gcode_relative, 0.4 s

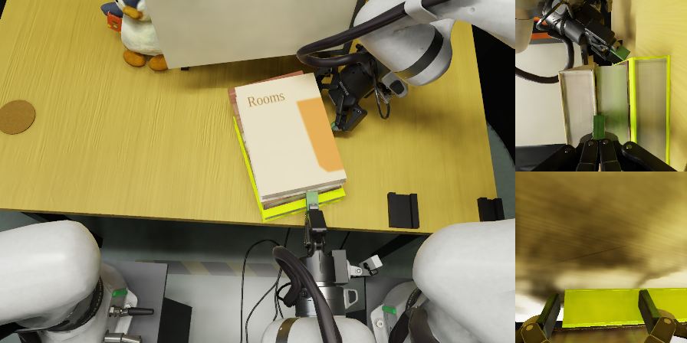R 423 -115 13, -31 58 -76, -88 -47 1, 90. L 208 -102 78, 100 8 1, 1 1 -100, 1. Camera -38 -10 863, 35 2 -94, 6 -100 0

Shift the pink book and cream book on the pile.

T1 G91 G1 X-1.2 Y-0.5 Z0.5 A-0.1 B0.0 C0.2 S90.8
T2 G91 G1 X10.1 Y3.3 Z-0.3 A-0.6 B0.4 C0.2 S1.4
